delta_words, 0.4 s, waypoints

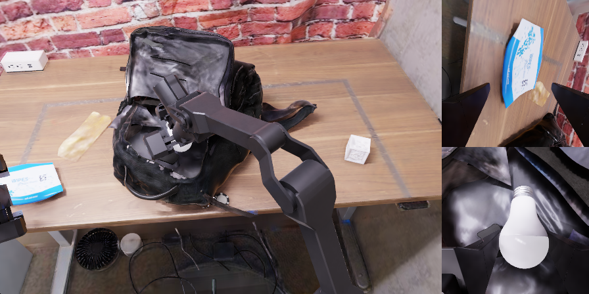R -119 631 568, -27 84 48, 87 0 50, 55. L -507 652 423, -22 75 62, -27 -66 70, 86. Camera 739, -2 76 65, 100 2 0

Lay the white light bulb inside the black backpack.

R down 10 away 1 tipaway 0 close 5 L tipaway 0
